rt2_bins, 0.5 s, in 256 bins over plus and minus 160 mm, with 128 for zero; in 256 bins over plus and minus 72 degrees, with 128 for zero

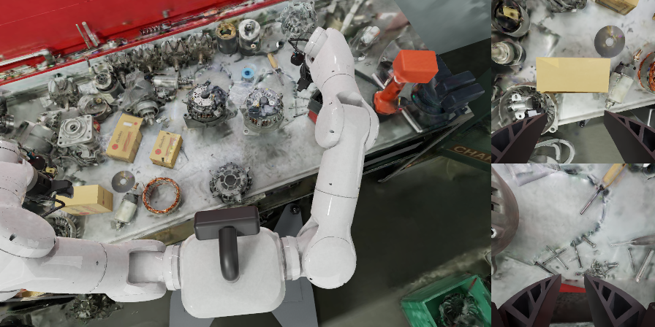R 603 -297 160, 22 4 -98, 78 -61 15, 25. L 236 495 233, 0 0 -100, 3 -100 0, 70. Camera -48 -31 1150, 35 -2 -94, -9 -100 -1

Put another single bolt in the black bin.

0 133 133 62 133 130 113 172 128 128 128 128 128 128 30
